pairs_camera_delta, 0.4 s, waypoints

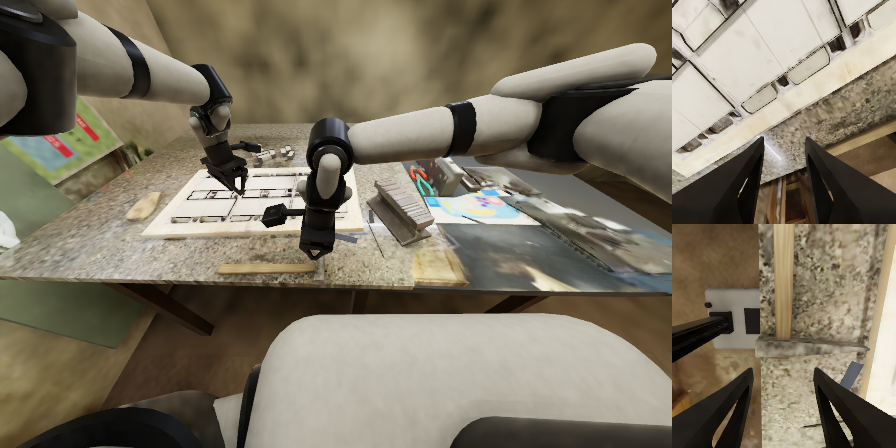R -50 54 446, -17 68 71, -1 -72 69, 54. L -287 -100 540, 0 70 71, 84 38 -38, 37. Base. Camera 468, 0 -70 -72

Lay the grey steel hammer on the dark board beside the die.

done
